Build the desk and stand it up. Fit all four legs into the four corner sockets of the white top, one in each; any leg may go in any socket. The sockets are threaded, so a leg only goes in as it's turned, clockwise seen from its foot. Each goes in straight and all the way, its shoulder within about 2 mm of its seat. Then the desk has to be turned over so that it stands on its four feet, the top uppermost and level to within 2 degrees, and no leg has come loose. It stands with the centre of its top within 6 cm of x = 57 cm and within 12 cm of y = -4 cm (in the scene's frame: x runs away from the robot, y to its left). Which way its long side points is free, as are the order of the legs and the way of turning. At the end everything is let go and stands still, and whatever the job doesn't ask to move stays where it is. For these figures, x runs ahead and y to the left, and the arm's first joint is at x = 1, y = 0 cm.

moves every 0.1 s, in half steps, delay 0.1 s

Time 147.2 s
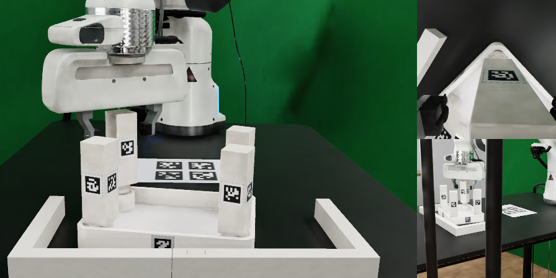C515 R472543412500600500578500563069e492411493

R502500506
R502502506
R502502506
R501502504
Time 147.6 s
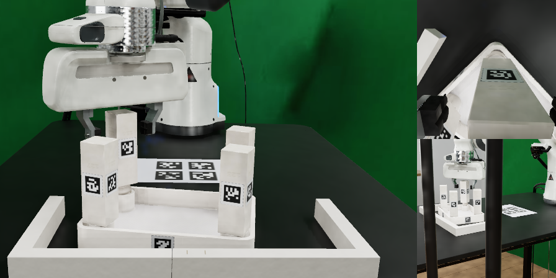C515 R472543412500600500578500563069e492411494

hold
hold
hold
hold
R499500498500498500462
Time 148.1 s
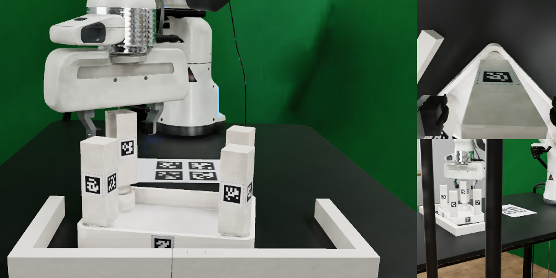C515 R472543413500600500578500563069e492411494

R499502498500496500462
R499502498500490500477
R497500499500484500495
R497500499500460500500
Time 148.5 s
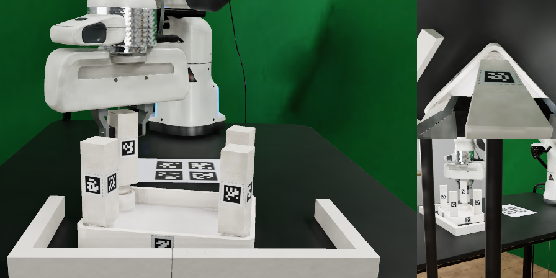C515 R472544413500600500576500565032e491411494

R497500499500440500500
R497502499499408498500
R497502499499386498500
R498502501500370500500
